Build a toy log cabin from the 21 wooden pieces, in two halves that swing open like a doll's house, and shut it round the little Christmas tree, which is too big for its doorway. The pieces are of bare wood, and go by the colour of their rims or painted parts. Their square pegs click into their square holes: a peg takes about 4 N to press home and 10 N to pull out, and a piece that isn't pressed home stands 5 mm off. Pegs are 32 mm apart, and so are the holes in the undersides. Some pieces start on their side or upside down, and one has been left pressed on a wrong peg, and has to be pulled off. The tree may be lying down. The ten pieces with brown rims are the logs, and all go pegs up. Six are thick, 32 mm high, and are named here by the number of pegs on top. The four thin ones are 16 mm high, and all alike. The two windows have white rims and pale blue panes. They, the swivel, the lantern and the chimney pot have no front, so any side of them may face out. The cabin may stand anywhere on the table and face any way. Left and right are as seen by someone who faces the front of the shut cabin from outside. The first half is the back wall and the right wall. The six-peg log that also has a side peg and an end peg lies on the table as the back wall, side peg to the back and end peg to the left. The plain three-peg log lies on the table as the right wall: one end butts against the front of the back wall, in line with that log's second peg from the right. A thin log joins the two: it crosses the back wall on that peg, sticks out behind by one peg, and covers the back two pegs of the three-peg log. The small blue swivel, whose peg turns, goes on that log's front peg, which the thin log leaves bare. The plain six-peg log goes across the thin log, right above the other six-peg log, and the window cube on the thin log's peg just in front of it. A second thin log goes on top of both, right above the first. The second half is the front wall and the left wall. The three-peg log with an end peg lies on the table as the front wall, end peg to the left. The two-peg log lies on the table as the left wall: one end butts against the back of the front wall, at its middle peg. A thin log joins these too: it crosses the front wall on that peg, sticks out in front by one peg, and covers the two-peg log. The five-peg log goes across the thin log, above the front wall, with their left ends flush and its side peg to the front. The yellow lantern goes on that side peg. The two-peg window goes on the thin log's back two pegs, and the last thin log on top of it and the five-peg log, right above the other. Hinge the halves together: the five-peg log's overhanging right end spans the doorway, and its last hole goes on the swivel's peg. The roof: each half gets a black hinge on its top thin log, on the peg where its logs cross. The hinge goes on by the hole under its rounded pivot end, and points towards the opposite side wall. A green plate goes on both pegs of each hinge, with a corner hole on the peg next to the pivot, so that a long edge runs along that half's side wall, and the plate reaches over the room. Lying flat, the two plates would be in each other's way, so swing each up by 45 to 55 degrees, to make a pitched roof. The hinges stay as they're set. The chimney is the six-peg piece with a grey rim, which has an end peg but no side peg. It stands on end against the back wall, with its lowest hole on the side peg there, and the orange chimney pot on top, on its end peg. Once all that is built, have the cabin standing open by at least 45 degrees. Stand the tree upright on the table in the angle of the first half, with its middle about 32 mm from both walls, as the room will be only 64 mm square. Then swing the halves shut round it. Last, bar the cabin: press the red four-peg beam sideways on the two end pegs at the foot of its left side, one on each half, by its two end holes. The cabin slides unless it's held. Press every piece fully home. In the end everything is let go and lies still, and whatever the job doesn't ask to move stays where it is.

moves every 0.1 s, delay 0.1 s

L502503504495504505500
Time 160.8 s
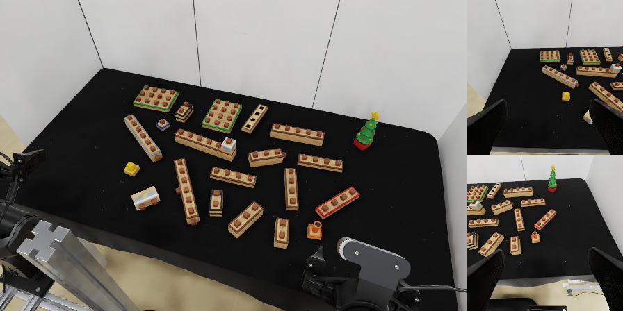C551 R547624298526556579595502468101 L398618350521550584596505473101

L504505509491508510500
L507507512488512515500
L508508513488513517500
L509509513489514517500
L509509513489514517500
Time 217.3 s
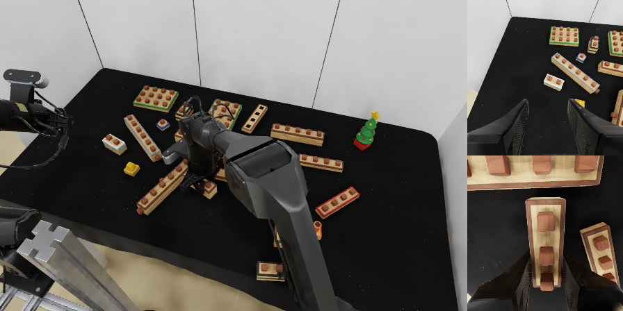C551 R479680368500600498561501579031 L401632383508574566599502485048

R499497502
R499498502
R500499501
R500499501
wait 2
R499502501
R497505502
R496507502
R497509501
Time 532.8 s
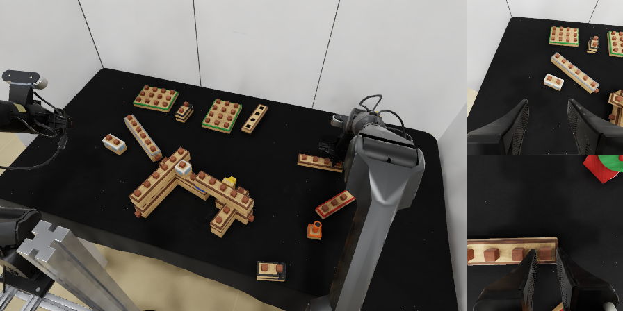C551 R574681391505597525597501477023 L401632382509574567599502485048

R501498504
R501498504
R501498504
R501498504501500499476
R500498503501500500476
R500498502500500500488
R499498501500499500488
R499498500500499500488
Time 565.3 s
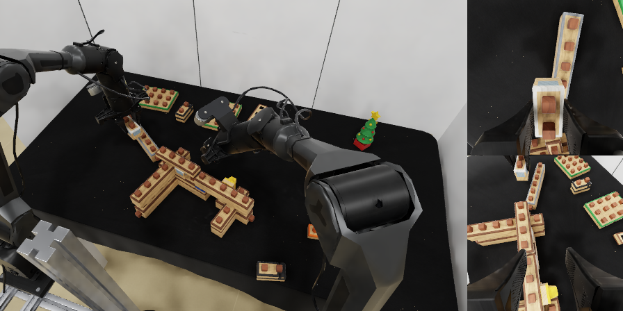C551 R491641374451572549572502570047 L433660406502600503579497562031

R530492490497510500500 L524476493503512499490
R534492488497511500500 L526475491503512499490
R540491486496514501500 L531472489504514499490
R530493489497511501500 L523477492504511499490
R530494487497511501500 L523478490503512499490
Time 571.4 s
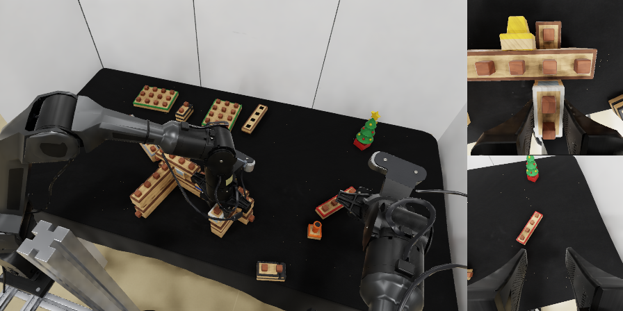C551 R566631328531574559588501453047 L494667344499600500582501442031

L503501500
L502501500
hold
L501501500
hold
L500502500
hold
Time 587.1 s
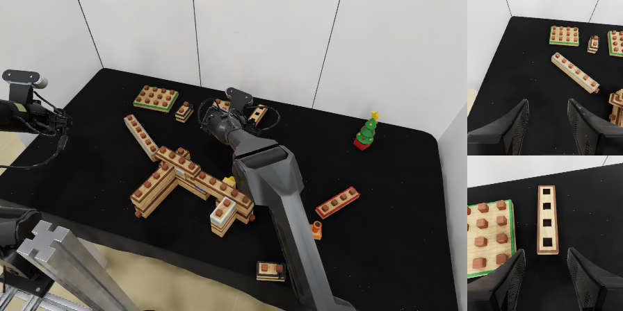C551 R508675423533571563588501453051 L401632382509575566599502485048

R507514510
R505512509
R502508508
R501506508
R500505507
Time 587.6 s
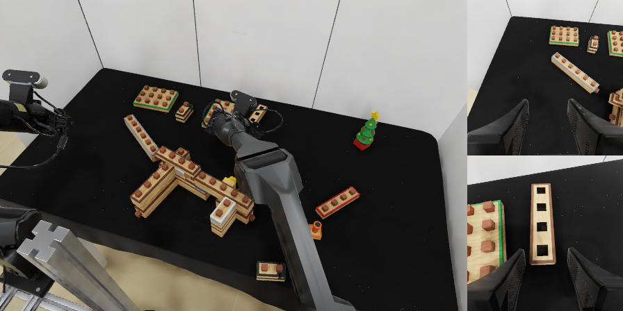C551 R512679426535570562587500451051 L401632382509575566599502485048

R500506506
R499506505
R498506505
R498506505
R497504503
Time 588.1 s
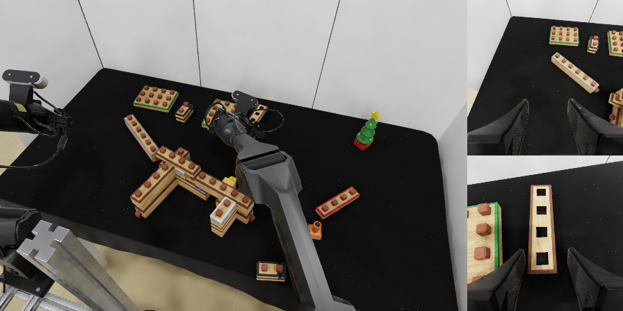C551 R513681428535570562588499452051 L401632382509575566599502485048

R497503502
R496501501500500502460
R496501501500500502460
R496501500500500502463
R496502500500499502469
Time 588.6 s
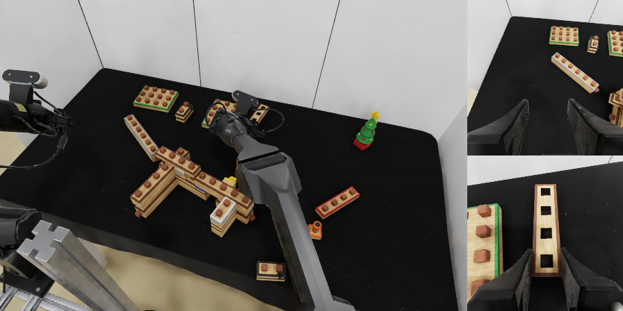C551 R513681428535570563588500452031 L401632382509575566599502485048

R496501500500499502469
R497501499500500502469
R497501499
R498501499
hold
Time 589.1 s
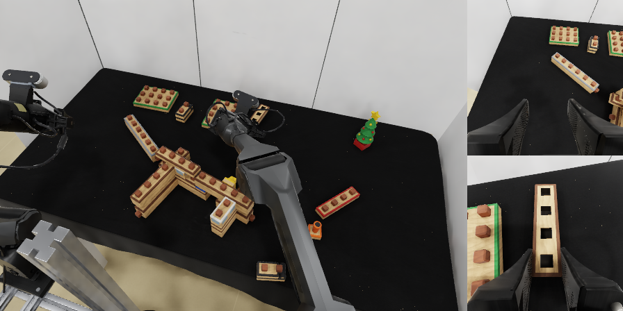C551 R513681428534570562587501451031 L401632382509575566599502485048

hold
hold
hold
hold
R499490500 L510499504496498493500
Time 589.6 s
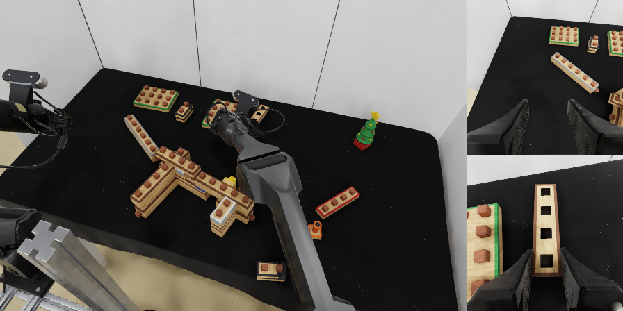C551 R513681428534570563588501452031 L401632382509575566599502485048

R500479500 L520497507492496486500
R501466495497502504490 L528495510490495481500
R503456490496504508490 L533496510487495479500
R505462484494506513490 L535496509486495479500
R507473480492508516490 L537496508485495479500
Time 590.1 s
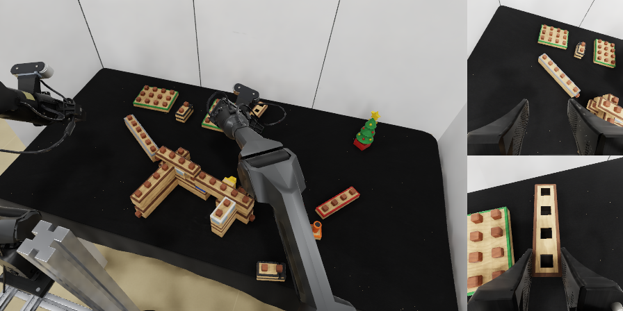C551 R510671425526577558585511448031 L412630387523578557597477493048

R508485477491509518490 L538496507484494480500
R507491475490509519490 L539496507483495480500
R503490475491509520490 L539496507482495480500
R500487476492509520490 L540495506482495480500
R498483477494509521490 L542494505482496481500
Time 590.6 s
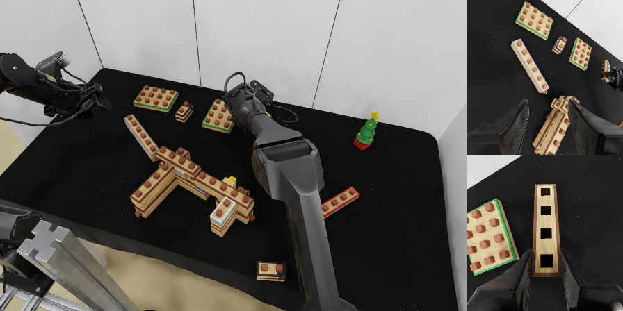C551 R512669415511589545573524435031 L425629391539581544589454506048

R497481478494509521490 L542494504482496481500
R495479479495508521490 L543493503481497482500
R493477481496508521490 L543493503481497482500
R492475482497508522490 L544492502480497483500
R492473483498509522490 L544492501480497483500
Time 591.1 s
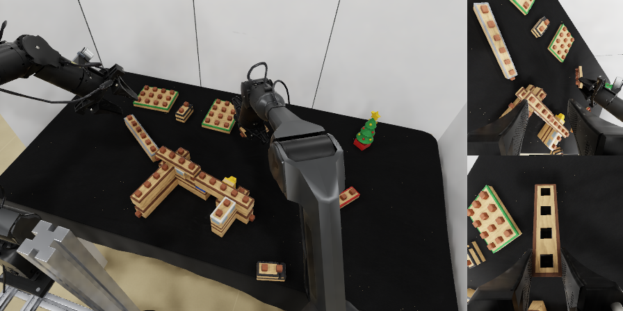C551 R509663405489593536553536423031 L442628393556578528574438525048

R492471484498509522490 L544492501479498483500
R492469485499509522490 L544492500479498484500
R492467486499509522490 L544491499479499484500
R492466487500509522490 L544490498479499484500
R493464488501510522490 L544490498478500485500
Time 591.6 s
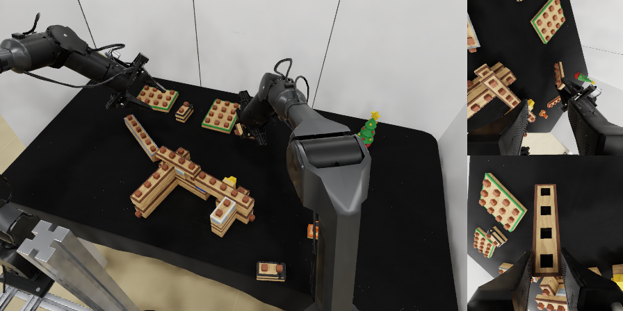C551 R505652397464586536524546414031 L461626396572569510557434549048

R494463489501510522490 L544489497478500485500
R495462490502510522490 L543489496477501485500
R496461491502510522490 L542489495477501485500
R497460491502511521490 L542489495477501486500
R498460492502511521490 L541488494477502486500
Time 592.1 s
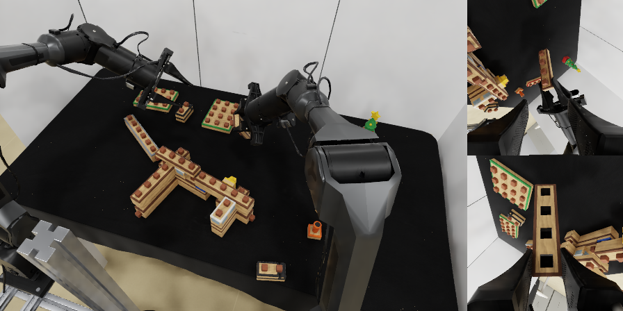C551 R503640392447574542497548412031 L476624396582557495545441567048

R500461493503510520490 L539488494479502487500
R502465495503509517490 L534489493481503489500
R503470497504507514490 L529490494484503491500
R502479499503505509490 L519492494489503493500
R502482499503504507490 L515495494493502495500
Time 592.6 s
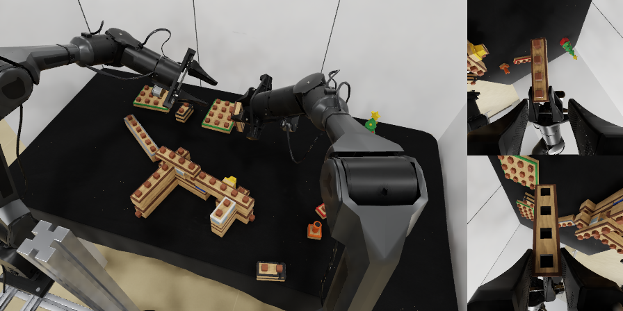C551 R503629389438560551473545415031 L489623395588544483538454580048

R503483499503503506490 L514497494496502496500
R504483499503503506490 L514497494497502496500
R503483499503503506490 L512497496498502497500
R502484499503502505490 L511498498499501497500
R502485499503502505490 L511498499
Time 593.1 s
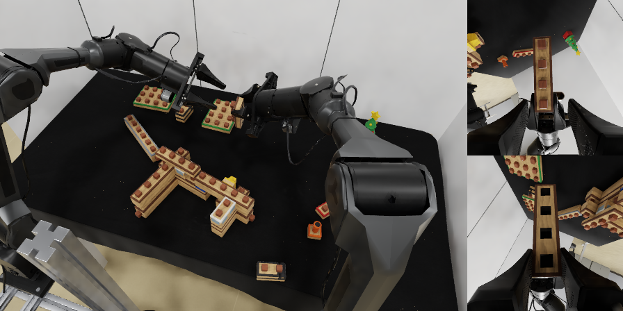C551 R503625389436554554466543416031 L493624393589542480539455580048

R503486499503502504490 L511498499499500497500
R503487499503502504490 L510497499
R502489500503501502490 L507496500
R502491501 L504496500
R502492501 L503495501
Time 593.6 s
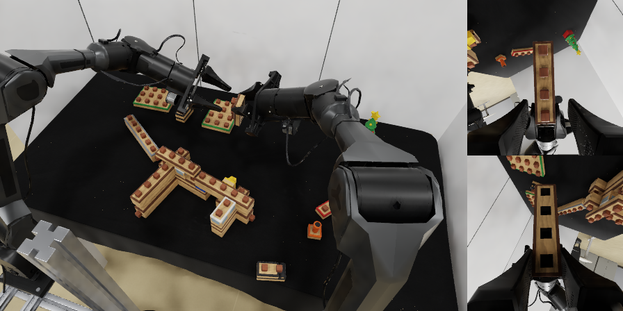C551 R504623388435551556461542418031 L496625393589541480538456581048

R502493501 L502495501
R502493501 L502495500
R501493501 L502496500
R500495501 L502496500
R500496501 L501497499
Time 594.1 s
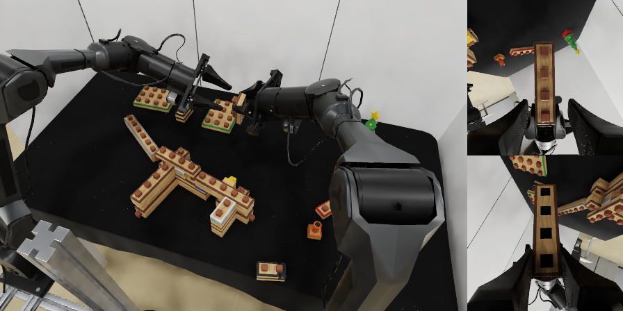C551 R504622388435551557462543418031 L496624393590540481537455581048

R500496501 L500498499
R500497501
R500498501
hold
hold
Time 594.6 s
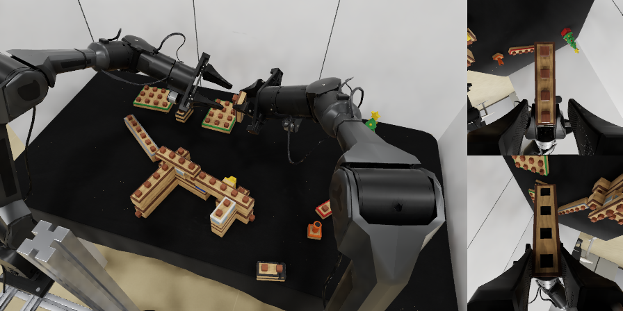C551 R504622389435550558462544419031 L496623393590539480538455581048

hold
hold
hold
L507504499
L512506498500501501500
L515507497
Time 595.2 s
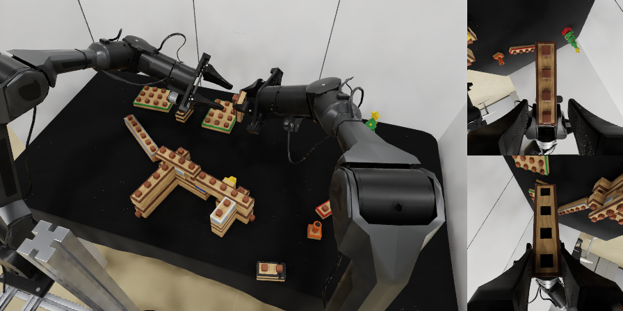C551 R504621389435550558462544419031 L498624392590539479539455581048

L514507498
L512506499
L510506501
L510505501
L510504501
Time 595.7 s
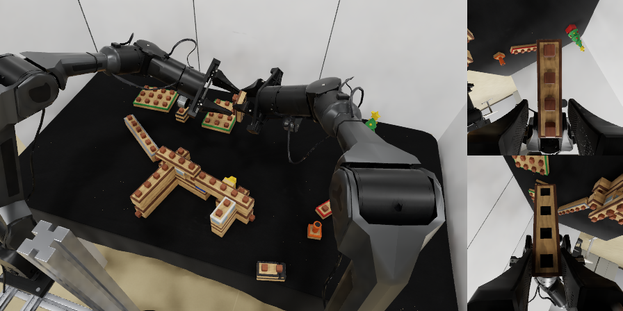C551 R504621389435550558462544419031 L503626391589540477540455580048

L507503502
L506503502
L506503502
L505502503
L503501503
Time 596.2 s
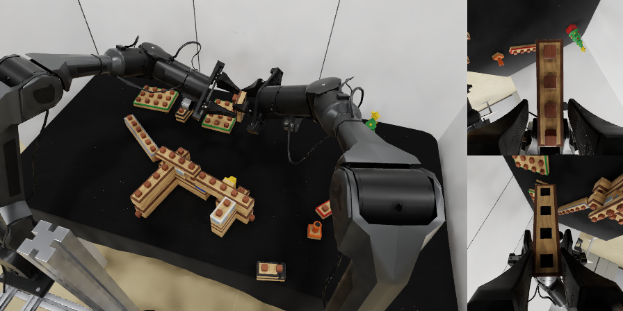C551 R504621389435550558462544419031 L504627390589540477540455580048

L502501503500498500460
L502501503500498500460
L502501503500498501467
L501501501500499501470
L501501501500499501470
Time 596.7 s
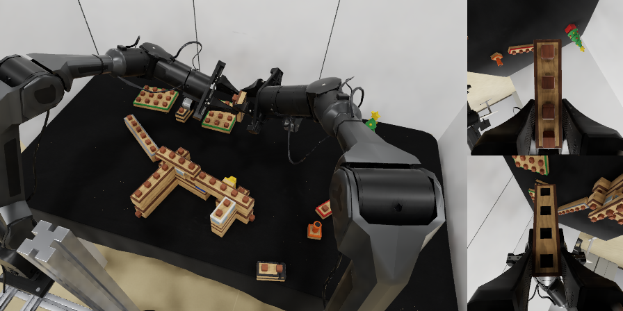C551 R504621389435550558462544419031 L505627391589539478540455580031

L500501501500499501470
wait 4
R499500500500500500517
R499500500500500500517
R500500500500500500514
hold
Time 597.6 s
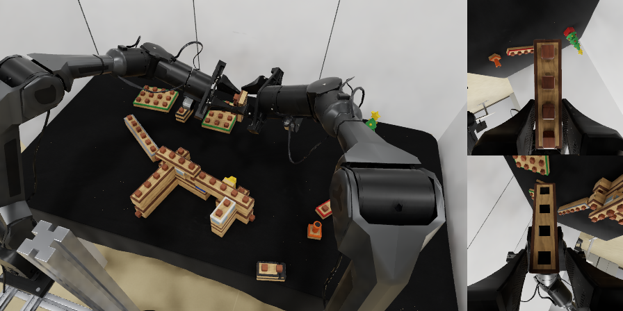C551 R505621389435550558462544419047 L505628392589540480538457582031

L499499497
L499499497
L499499498
R507494494 L490495500
R514489488 L481491502
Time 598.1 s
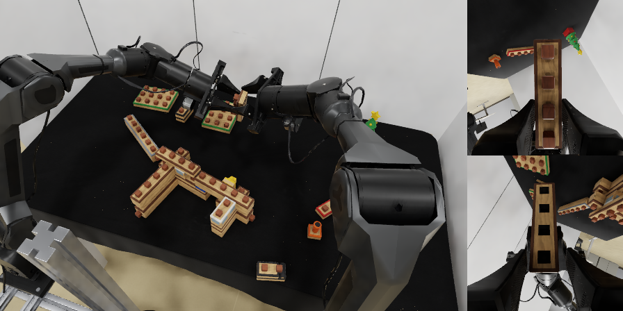C551 R505621389435550558461544419047 L505628391589540479539456581031

R523485480500500498500 L480497493502505503490
R528486472500499496500 L483502485505508506490
R528491472500498495500 L488507481505509507490
R528500469501497489500 L495513472507512509490
R529507467503496482500 L500517465508515511490
